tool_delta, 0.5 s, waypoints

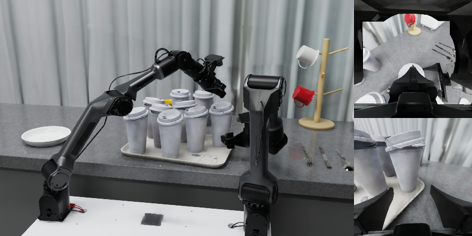R 210 457 1237, -42 24 87, 90 0 44, 89. L 162 308 1288, 68 62 40, 51 0 -86, 0. Camera 513, 0 30 95, 100 0 0

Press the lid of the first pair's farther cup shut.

R500496509504500500501 L500500500500500500500
